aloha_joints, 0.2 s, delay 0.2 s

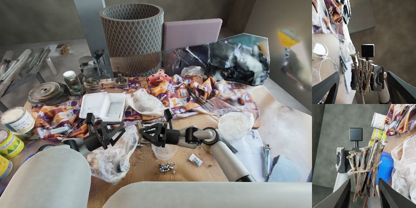R joints 13 16 -19 -108 63 59 -30, 399 112 188, 12 99 2, 25 -1 -97, 37. L joints 28 28 29 -116 75 70 -46, 415 193 201, 54 -84 3, -24 -12 96, 65. Torso joints 705. Base. Camera 65 60 689, 70 0 -71, 0 -100 0
[0.493, 0.491, 0.513, -2.027, 1.307, 1.214, -0.809, 0.72, 0.221, 0.274, -0.333, -1.882, 1.101, 1.026, -0.526, 0.42, 0.705, 0.000, 0.000, 0.000]

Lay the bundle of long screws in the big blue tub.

[0.478, 0.471, 0.480, -2.002, 1.307, 1.203, -0.822, 0.73, 0.229, 0.254, -0.350, -1.866, 1.094, 1.005, -0.558, 0.30, 0.705, 0.000, 0.000, -0.001]
